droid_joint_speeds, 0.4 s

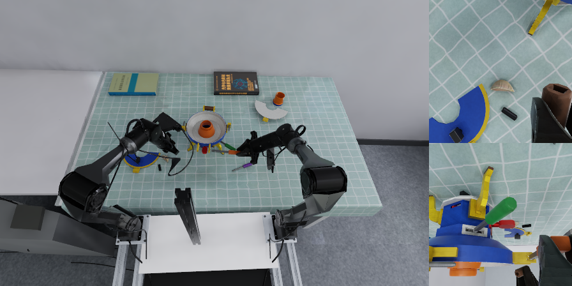R joints 4 88 -48 53 57 71, 266 -132 144, 6 70 -71, -100 9 0, 16. L joints -29 81 -60 1 55 13, 285 163 159, 27 -13 -95, -64 -76 -8, 19. Camera -194 -8 968, 52 -2 -85, -1 -100 2

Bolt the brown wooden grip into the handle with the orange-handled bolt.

[0.01, 0.00, 0.00, 0.00, -0.01, 0.02, 1.00, -0.33, 0.07, -0.08, 0.40, 0.03, -0.07, 1.00]
